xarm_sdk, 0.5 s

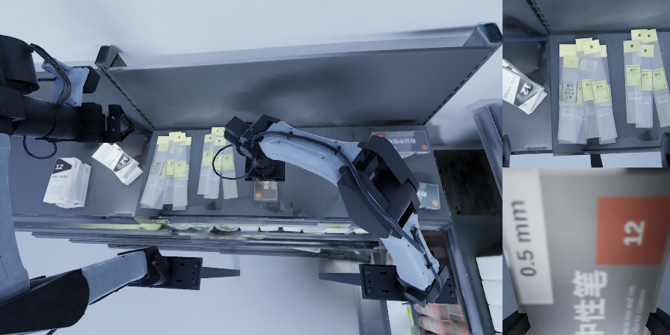R 268 35 23, 0 0 -100, -1 -100 0, 61. L 272 350 304, 45 -2 -89, -2 -100 1, 98. Camera 11 -2 710, 38 11 -92, 4 -99 -10
right.set_servo_cartesian([267.8, 35.3, 23.2, -179.8, 0.2, -0.6])
right.set_gripper_position(526)
left.set_servo_cartesian([271.8, 350.2, 303.9, 179.2, -26.8, -1.0])
left.set_gripper_position(850)

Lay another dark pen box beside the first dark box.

right.set_servo_cartesian([263.7, 28.8, 27.9, -181.0, 1.0, -0.6])
right.set_gripper_position(628)
left.set_servo_cartesian([271.8, 350.2, 304.0, 179.2, -26.8, -1.0])
